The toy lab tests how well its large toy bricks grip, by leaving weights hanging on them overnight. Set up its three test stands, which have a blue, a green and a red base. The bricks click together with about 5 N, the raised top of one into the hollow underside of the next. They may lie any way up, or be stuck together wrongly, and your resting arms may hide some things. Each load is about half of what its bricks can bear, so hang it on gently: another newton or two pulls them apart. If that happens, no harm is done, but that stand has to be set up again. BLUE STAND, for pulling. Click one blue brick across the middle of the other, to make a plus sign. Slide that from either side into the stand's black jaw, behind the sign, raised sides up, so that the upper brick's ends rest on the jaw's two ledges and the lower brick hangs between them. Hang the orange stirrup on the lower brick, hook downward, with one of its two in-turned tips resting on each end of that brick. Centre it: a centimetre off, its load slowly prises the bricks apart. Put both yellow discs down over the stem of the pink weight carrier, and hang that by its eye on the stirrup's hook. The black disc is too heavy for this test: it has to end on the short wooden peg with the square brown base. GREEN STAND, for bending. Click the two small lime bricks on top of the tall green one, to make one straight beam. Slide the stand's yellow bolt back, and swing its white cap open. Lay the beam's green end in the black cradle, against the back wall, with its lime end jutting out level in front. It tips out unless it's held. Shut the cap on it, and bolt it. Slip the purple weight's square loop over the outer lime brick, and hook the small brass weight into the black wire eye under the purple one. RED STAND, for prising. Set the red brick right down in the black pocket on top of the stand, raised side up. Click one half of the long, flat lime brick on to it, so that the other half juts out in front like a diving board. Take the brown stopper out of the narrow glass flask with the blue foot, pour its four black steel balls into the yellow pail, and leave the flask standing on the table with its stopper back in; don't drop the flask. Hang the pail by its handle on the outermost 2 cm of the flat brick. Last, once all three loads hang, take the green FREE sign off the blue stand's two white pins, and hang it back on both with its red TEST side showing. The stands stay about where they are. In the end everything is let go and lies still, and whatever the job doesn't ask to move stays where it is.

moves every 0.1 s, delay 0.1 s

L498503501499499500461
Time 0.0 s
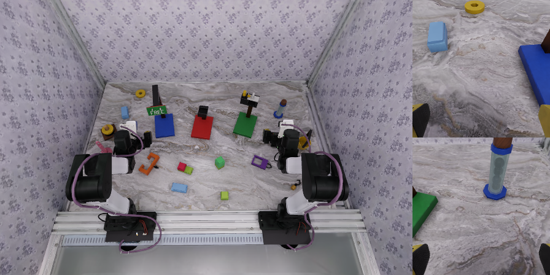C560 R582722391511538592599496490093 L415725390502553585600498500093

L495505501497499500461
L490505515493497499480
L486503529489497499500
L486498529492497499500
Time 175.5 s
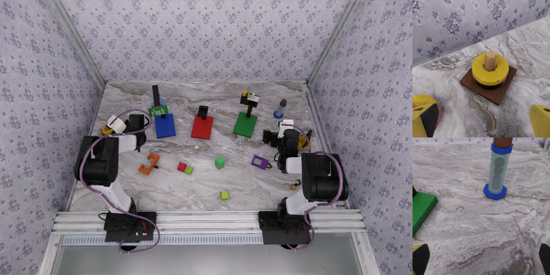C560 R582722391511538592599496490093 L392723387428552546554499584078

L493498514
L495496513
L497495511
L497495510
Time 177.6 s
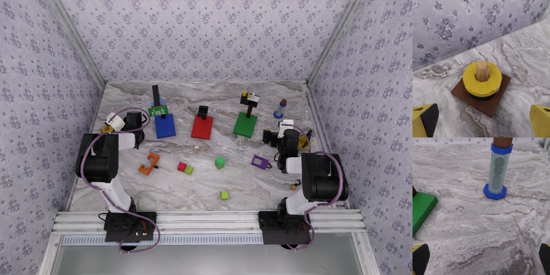C560 R582722391511538592599496490093 L390723390429551548555499583078

L477513512
L479511514
L488504514503502500500
L492501514504502500500
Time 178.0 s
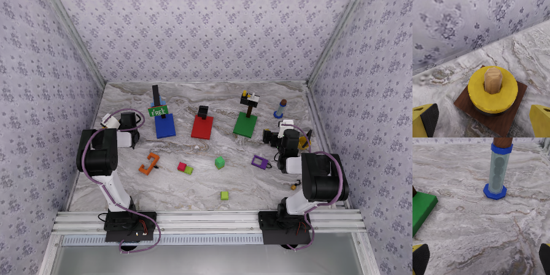C560 R582722391511538592599496490093 L382728392428552545554501584078

L492501514504502500500
L491502512503502500500
L493502509
L495500508
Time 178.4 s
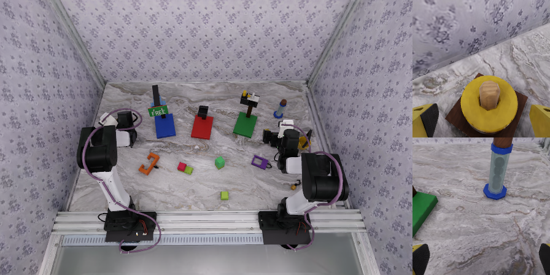C560 R582722391511538592599496490093 L379730395428552547554500584078

L496500509
L495501508
L494502507
L494503507
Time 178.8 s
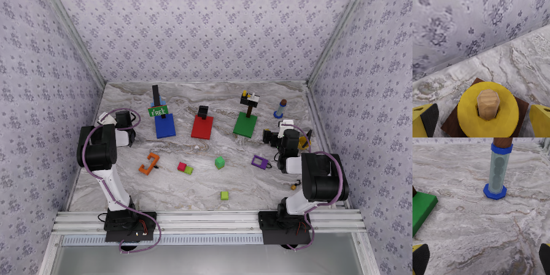C560 R582722391511538592599496490093 L377731396429552547555499584078

L496501507
L498499506
L500498504
L500498504
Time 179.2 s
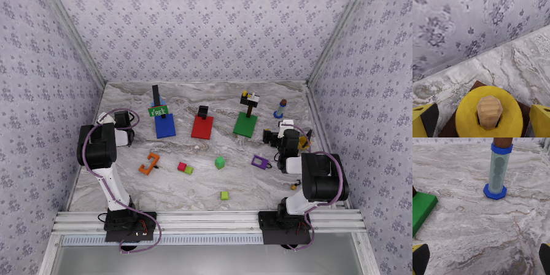C560 R582722391511538592599496490093 L376732397429552548555499583078

L500498504
L500498503
L500499503
L500499503
L500499503
L500499503
L500499502
L500499502
L500499502
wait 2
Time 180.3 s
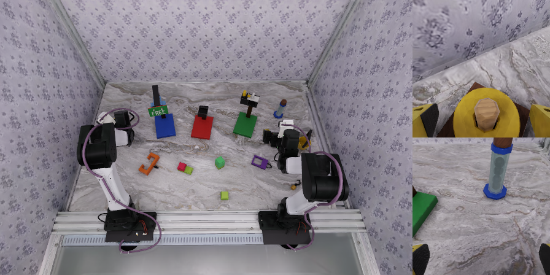C560 R582722391511538592599496490093 L376731398429551548555498583078

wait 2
L500500501501500500464
L500500501500500500464
L500500501500500500482
L500500500500499500489
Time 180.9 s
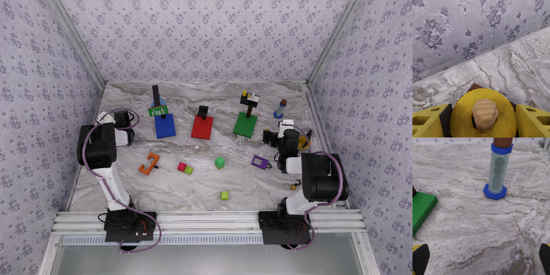C560 R582722391511538592599496490093 L376731398429551549556498583054

L500500500500499500489
L500500500500500500489
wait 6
L502491499500499502490
L505482499501499503490
L505476498501499503490
L504469496501498504490
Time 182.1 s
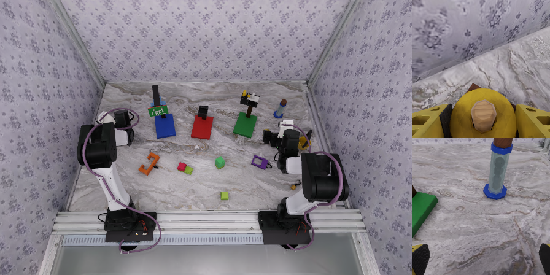C560 R582722391511538592599496490093 L376731398429551549556498583054

L503463496501498504490
L503458497502498503490
L502457497501498503490
L503457496501498503490
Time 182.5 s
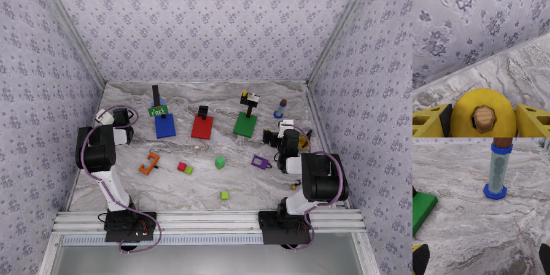C560 R582722391511538592599496490093 L376724398428550549555498583054

L503457496500498503490
L503456495500498502490
L503453497
L503451498
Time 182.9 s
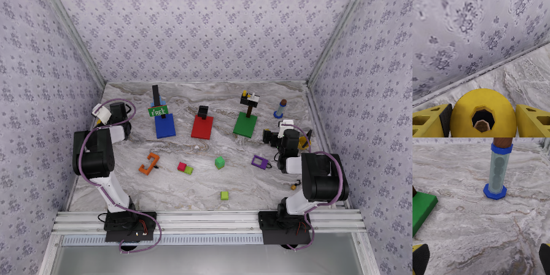C560 R582722391511538592599496490093 L376716399428550549555498584054

L503448498
L503445498
L503440495
L504436492
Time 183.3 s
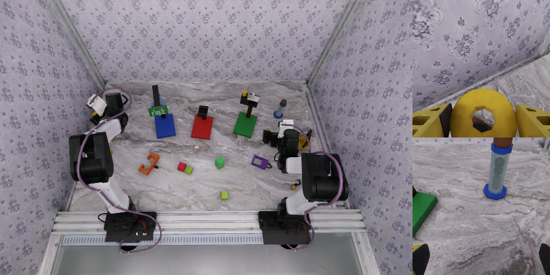C560 R582722391511538592599496490093 L376702402428549549555497584054

L506438485
L509441480498499502490
L513451475498498501490
L516458473499497499490
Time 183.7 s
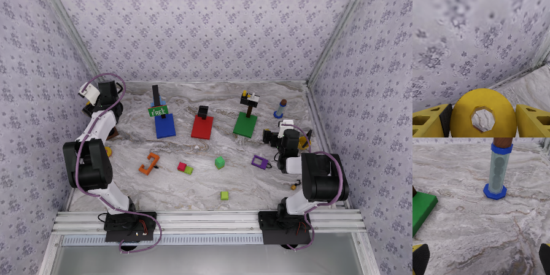C560 R582722391511538592599496490093 L376686401428549550555496583054

L519466469499497499490
L521470466500497499490
L524480458499496499490
L526488453497496499490
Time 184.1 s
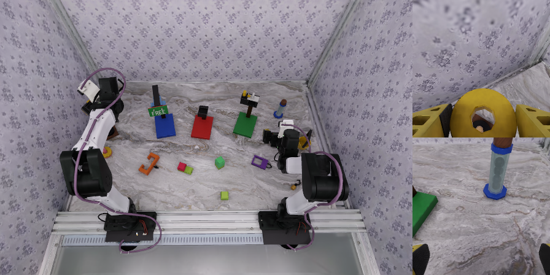C560 R582722391511538592599496490093 L383680395430551549556497583054

L518493459497496500490
L518502456496496500490
L519507452496495501490
L518506457497496501490
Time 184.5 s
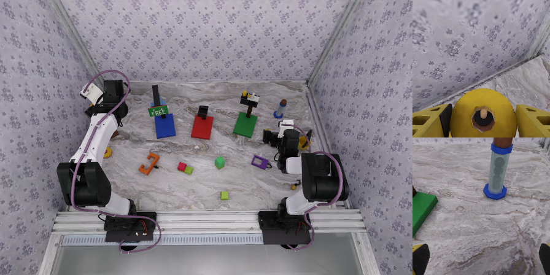C560 R582722391511538592599496490093 L390679387430553548556497583054

L518504454498496502490
L515504451499495502490
L512505456499495503490
L511506453499496504490
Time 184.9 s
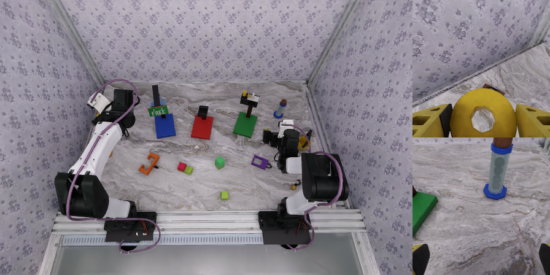C560 R582722391511538592599496490093 L396681379431554548556497583054

L509507450500496505490
L508507453499496505490
L506508452500497505490
L504512451500497506490
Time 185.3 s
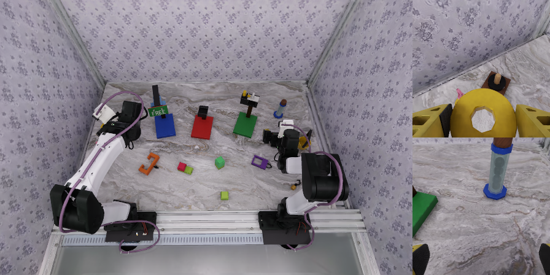C560 R582722391511538592599496490093 L402684369431554549556496582054

L501512456499497506490
L498514461499497505490
L495516466499497505490
L495515470498498505490
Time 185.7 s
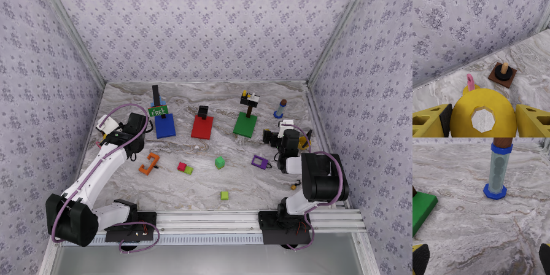C560 R582722391511538592599496490093 L404690360432553550557496582054

L495515478500498504490
L494514485502497504490
L495512488503497504490
L496508492504498504490
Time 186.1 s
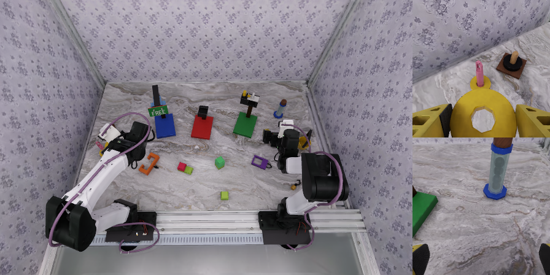C560 R582722391511538592599496490093 L404696356431555548557499582054

L497505495504498504490
L497506494503498504490
L497506494502498504490
L496508494501498505490
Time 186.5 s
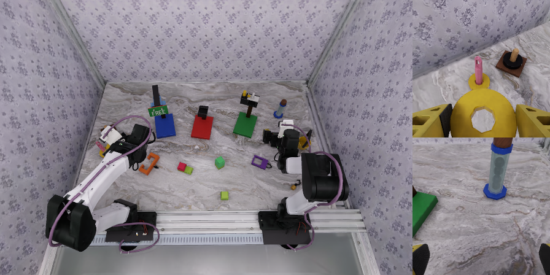C560 R582722391511538592599496490093 L404699357432554549556496583054

L496509494500499505490
L496510494500499505490
L496506493500499505490
L496503493499499505490
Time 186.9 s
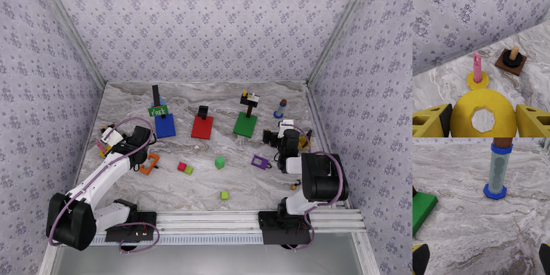C560 R582722391511538592599496490093 L404701357432554549556495583054

L496501493499498506490
L496501492498499506490
L496500492499499506490
L496499491500499505490
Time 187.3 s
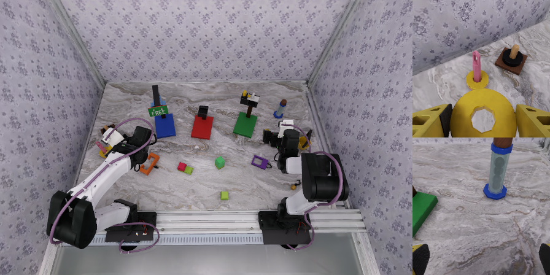C560 R582722391511538592599496490093 L404702357432554549556496583054

L496499491500499505490
L496499491499499505490
L496499491499499505490
L496499491499499505490
L496499491499499505490
L496499491499499505490
L496499491499499505490
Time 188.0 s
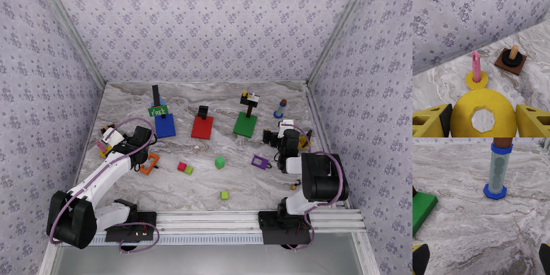C560 R582722391511538592599496490093 L404702357431553549556496583054

L496499492499499504490
L497498494
L497498495
L498498495
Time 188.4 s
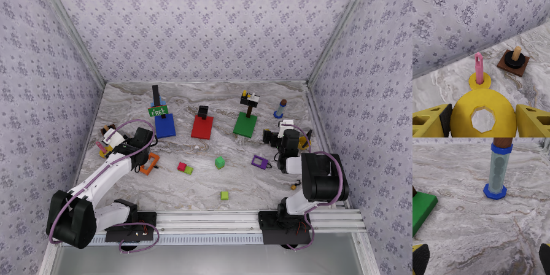C560 R582722391511538592599496490093 L404702357430552549556498583054

L498499496
L498499496
L498499496
L498499495
L498499495
L498498496
L499499497
L499499497
L499499497
L500496503502500498490
L502493509504500495490
L494486514504499494490
L488480518503498493490
